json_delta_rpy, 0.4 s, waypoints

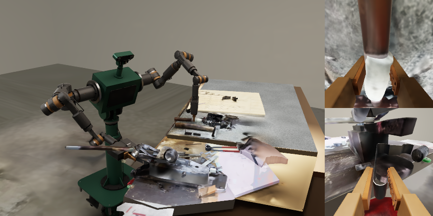R 767 -386 26, 99 3 -13, 2 -100 -3, 16. L 632 257 18, 1 -1 -100, -58 82 -1, 22. Base. Camera 1774 -1208 774, -66 67 -34, 71 70 0

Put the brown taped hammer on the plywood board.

{"right": {"position": {"x": 7.3, "y": -11.7, "z": -6.1}, "rotation": {"roll": 1.0, "pitch": 0.6, "yaw": 0.1}, "grip": 0.00}, "left": {"grip": 0.00}, "base": {"forward": 0.0, "left": -0.1, "turn_left": 0.0}}
